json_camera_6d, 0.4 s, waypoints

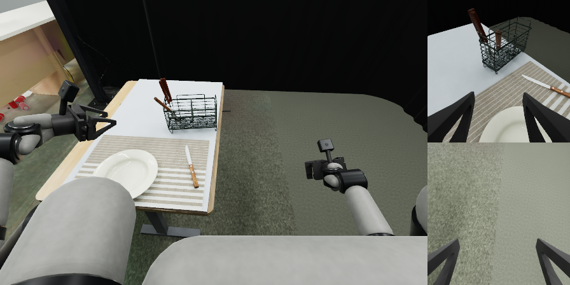R 421 92 771, 13 -6 99, 98 -15 -14, 89. L -318 -71 576, 65 -22 73, 72 48 -50, 55. Base. Camera 568, 0 -70 -72
{"right": {"position": [0.421, 0.092, 0.771], "rotation": [-0.159, -0.987, -0.036, 0.978, -0.153, -0.141], "gripper": 0.089}, "left": {"position": [-0.318, -0.071, 0.576], "rotation": [0.244, -0.848, -0.471, 0.717, 0.485, -0.501], "gripper": 0.055}, "base": [0.000, 0.000, 0.000]}

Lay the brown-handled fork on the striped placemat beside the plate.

{"right": {"position": [0.422, 0.092, 0.772], "rotation": [-0.159, -0.987, -0.035, 0.978, -0.153, -0.141], "gripper": 0.089}, "left": {"position": [-0.259, -0.115, 0.596], "rotation": [0.551, -0.819, -0.160, 0.670, 0.548, -0.500], "gripper": 0.055}, "base": [0.000, 0.000, 0.001]}
